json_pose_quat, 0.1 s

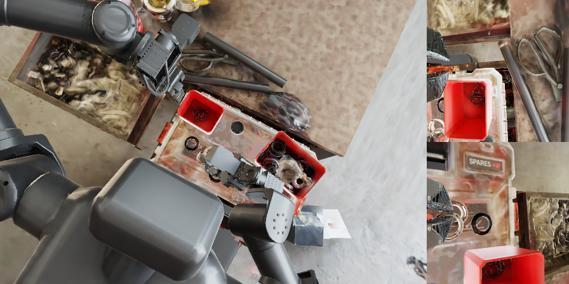R 221 -1 51, 0 58 -82, 100 0 0, 8. L 313 171 161, 0 0 -100, -4 -100 0, 15. Camera 148 -50 1061, 12 7 -99, 50 -87 0
{"right": {"position": [0.221, -0.001, 0.051], "rotation": [0.215, -0.674, -0.674, -0.212], "gripper": 0.008}, "left": {"position": [0.313, 0.171, 0.161], "rotation": [0.001, -1.000, 0.019, 0.002], "gripper": 0.015}}

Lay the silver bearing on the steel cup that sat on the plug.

{"right": {"position": [0.217, 0.002, 0.050], "rotation": [0.215, -0.673, -0.674, -0.214], "gripper": 0.000}, "left": {"gripper": 0.016}}
